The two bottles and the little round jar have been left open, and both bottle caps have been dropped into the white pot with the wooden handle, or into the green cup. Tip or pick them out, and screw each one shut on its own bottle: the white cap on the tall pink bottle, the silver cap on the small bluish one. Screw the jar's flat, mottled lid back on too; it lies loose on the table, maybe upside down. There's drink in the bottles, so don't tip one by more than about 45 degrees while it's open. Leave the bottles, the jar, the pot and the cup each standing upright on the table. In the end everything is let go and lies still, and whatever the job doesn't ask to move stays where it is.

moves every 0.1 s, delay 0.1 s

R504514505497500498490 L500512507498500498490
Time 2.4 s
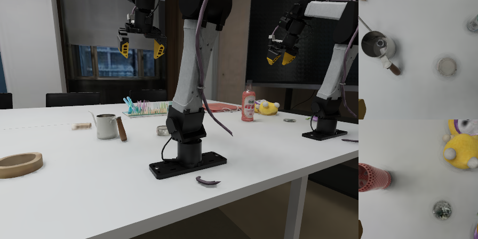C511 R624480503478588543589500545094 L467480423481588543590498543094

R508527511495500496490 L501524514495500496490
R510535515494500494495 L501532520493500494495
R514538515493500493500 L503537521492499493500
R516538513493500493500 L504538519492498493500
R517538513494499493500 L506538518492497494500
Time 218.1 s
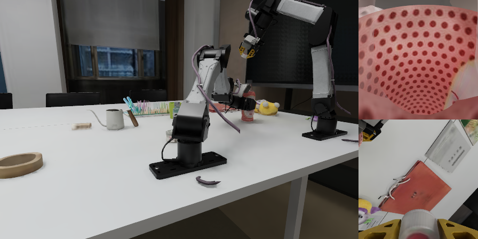C511 R583470509465584542418451531028 L593531502586523545547499412062

R493474509508500507490 L496487506503500502490
R491465511511500509490 L493480511506500504490
R493473509509500507490 L493480510507500504490
R497499503503499501490 L486475519514500507490
R500522499497499496490 L480470528520500510490
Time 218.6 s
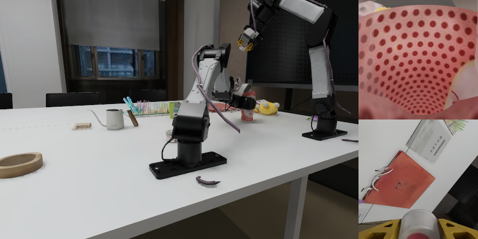C511 R581460512458576550423441525028 L594531503585529544546500411062

R505537493493499493490 L474471534524500511490
R509538488493499493490 L470472536526500510490
R511532485495499495490 L471476533524500510490
R511526485496499496490 L476481527521501510490
R510522486497498497490 L481483522519502509490
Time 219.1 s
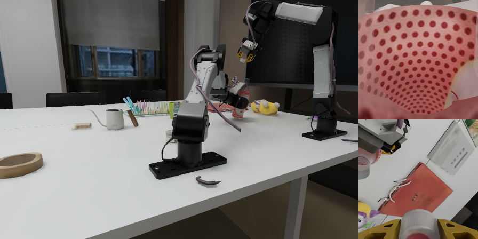C511 R583476509466585541417453530028 L586530513581532549545521413062

R509519488498498498490 L484482518518502507490
R508515489498499498490 L485480517516502505490
R507512491 L484481515514501504490
R506509492500499499490 L485482514512501503490
R504505493 L486482512510500502490
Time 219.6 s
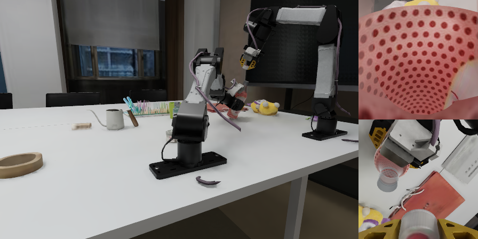C511 R586485506471589536415459532028 L583531517579533551540535416062

R504503494500499500490 L488482511509500502490
R504503494 L488483510509500502490
R504505493500500500490 L487483511509500502490
R505506493 L486484512509500502490
R504505494500500500490 L486484512509500502490
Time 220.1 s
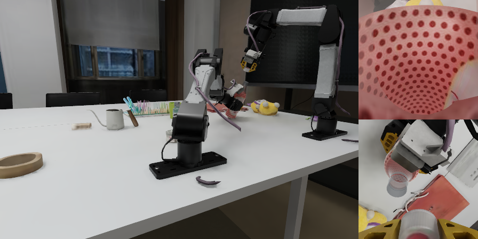C511 R586488505472590534414461532028 L582531519579533552539539417062

R503502494 L487484510508500501490
R503500495 L488484509507500501490
R503500495 L489484508506500500490
R502499495 L489484508506499500490
R502499496 L489484507506499500490
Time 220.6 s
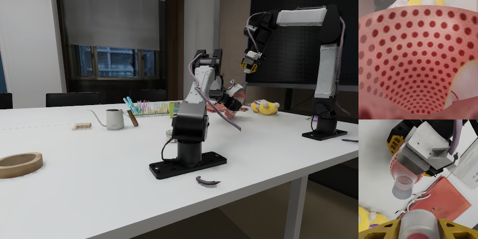C511 R587489505472590534414461533028 L581532519578533552538541417062

R502499496 L489484507506499500490
R502499496 L490484507505499500490
R502498496 L490484507505499500490
R502499496 L490484507506499500490
R502498496 L489484507506499500490
R502499497 L490484507505500500490
R501499497 L490484507505500500490
R501499497 L490484507506499499490
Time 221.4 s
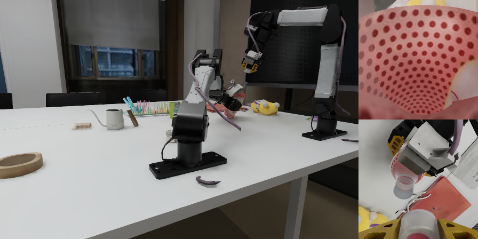C511 R587489504472590534414461533028 L581532519578533552538541417062

R501499497 L490484507506499499490
R501499497 L489484507506499499490
R501499497 L490484506505500499490
R501499498 L490484506505500499490
L490484506505500499490
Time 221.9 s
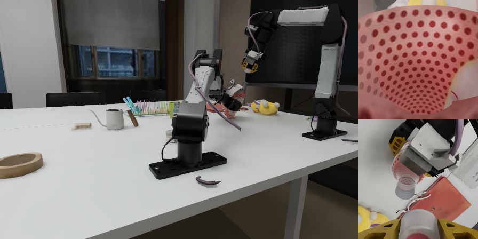C511 R588488504472589535414460532028 L581532520578533553538542417062

L490484506505500499490
L490484506505500499490
L490484506505500499490
R501509502499501500490 L495491503503500500490
R503516504497501501490 L501499500500500500490
R504515503497501501490 L505500498
R502515502496501501490 L506499498
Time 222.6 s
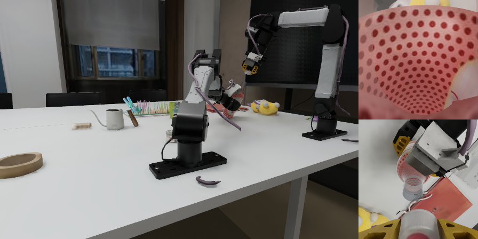C511 R589492505473590534415461534028 L579532520578533554539542418062

R499513501497500502490 L504499498
R499513501497500502490 L504499499
R500511501497500502490 L504499498
R500509500497500502490 L504499498
R499505500497500502490 L504499498
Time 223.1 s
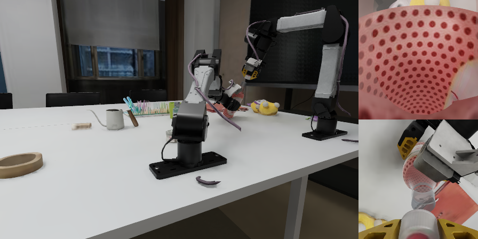C511 R589498506473591532415461536028 L579532520578533554539542418062

R498505500 L504499499
R497506501 L504499499
R496509502 L502499499
R497508501 L502499499
R497506500 L502499499
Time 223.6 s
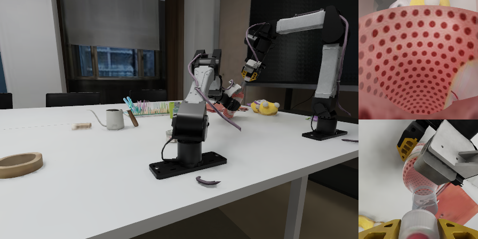C511 R588499507472590532415461536028 L579532520578533554539542418062

R498505500 L503499499
R498504500 L503499499
R498504500
R498504500
R498504500
R498504500
R498504500
R498504500
R498504500
R498504500
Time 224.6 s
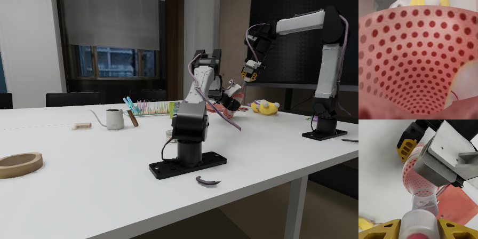C511 R588499506471590532416460536028 L579532520578533554539542418062

R499504500
R499504501
R500503501
R500502501
hold
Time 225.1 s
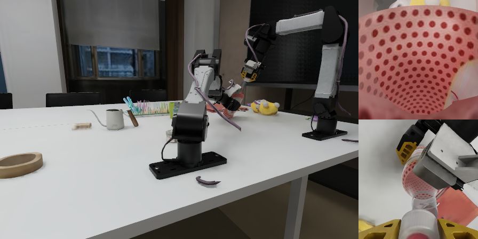C511 R588500506471591531416460537028 L579532520578533554539542418062

hold
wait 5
R499503502
R498506503
R498509503
R498510502
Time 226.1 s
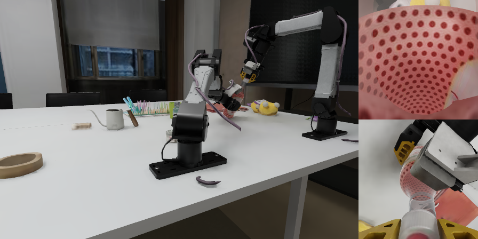C511 R587501508470590531416460536028 L580532520577533554539542418062

R499510501
R500511502
R499510503 L498500500
R500507502 L497499501
R500506501 L498500500
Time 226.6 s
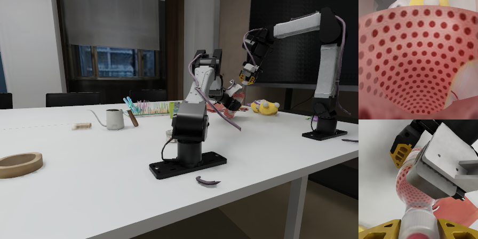C511 R586504508470590531416460536028 L580532520577533554539541418062

R501506500 L498499500
R501506500 L498500500
R501506500 L498499500
R501506500 L498499500
R501506500 L498499500
R501506500
R501506500 L498499500
R501506500
R501506500
R501506499
R501506499
R501506499
R501506499
R501506499
R501506500493519505490 L501499498
R500506500487537512490
R500506500481553517490
